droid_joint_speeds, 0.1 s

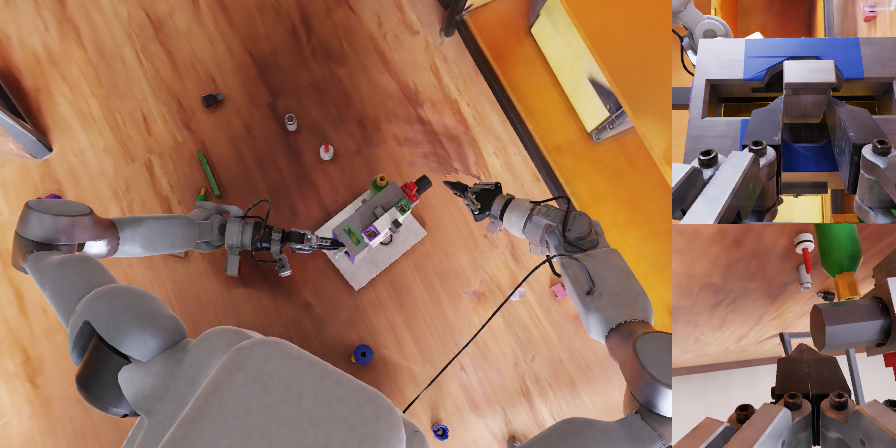R joints 9 54 -90 60 -104 -19 42, 540 -48 241, 13 86 -49, -97 21 11, 0. L joints 49 -36 45 -75 68 -16 -58, 317 92 222, 37 -93 -2, -1 2 -100, 22. Camera 122 3 1427, 19 10 -98, 46 -89 0

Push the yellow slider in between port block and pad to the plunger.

[0.00, 0.00, 0.00, 0.00, 0.00, 0.00, 0.00, 1.00, -0.01, -0.02, 0.00, 0.01, 0.01, -0.01, 0.01, 0.66]
